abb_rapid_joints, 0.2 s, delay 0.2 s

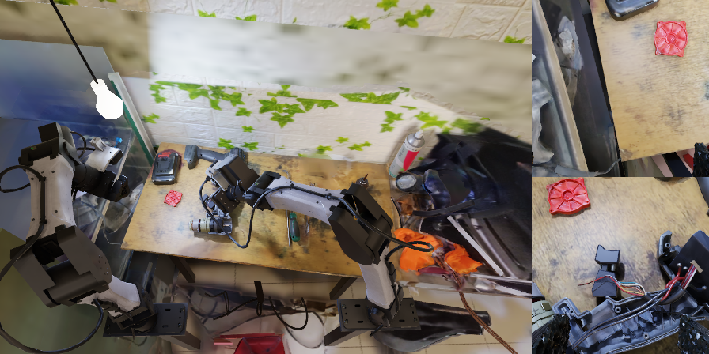R joints 52 117 87 -19 -1 0, 330 118 108, 40 51 -76, 79 -61 0, 65. L joints 25 88 81 -70 14 42, 304 405 194, 30 -12 -95, -34 -94 1, 94. Camera -140 7 938, 53 -2 -84, -2 -100 1
T_ROB_R: MoveAbsJ [52.3,117.2,86.6,-18.6,-0.6,-0.2], vmax, fine, tool0;
T_ROB_R: g_MoveTo 64.8;
T_ROB_L: MoveAbsJ [24.5,87.8,81.2,-69.5,13.6,42.3], vmax, fine, tool0;
T_ROB_L: g_MoveTo 93.8;

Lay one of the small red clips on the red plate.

T_ROB_R: MoveAbsJ [42.9,94.7,62.6,-12.9,5.1,5.9], vmax, fine, tool0;
T_ROB_R: g_MoveTo 65.8;
T_ROB_L: MoveAbsJ [4.3,89.1,78.3,-65.7,12.0,41.2], vmax, fine, tool0;
T_ROB_L: g_MoveTo 88.5;
